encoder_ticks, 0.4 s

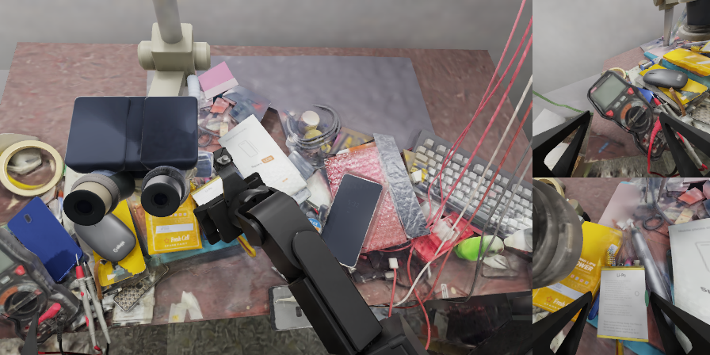R joints -34 16 37 -72 -40 5 57, 547 -73 67, 44 43 -79, 55 -83 -15, 84. L joints -15 -13 -3 115 -7 -1 -29, 378 236 124, 94 1 -33, -11 -94 -33, 99. Camera 353 -79 634, 38 -13 -91, -9 -99 11
1659,2226,2469,1227,1594,2108,2693,84,1873,1899,2018,3360,1968,2033,1714,99

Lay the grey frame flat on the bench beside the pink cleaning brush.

1683,2281,2451,1146,1548,2138,2731,84,1873,1899,2018,3360,1968,2033,1714,99
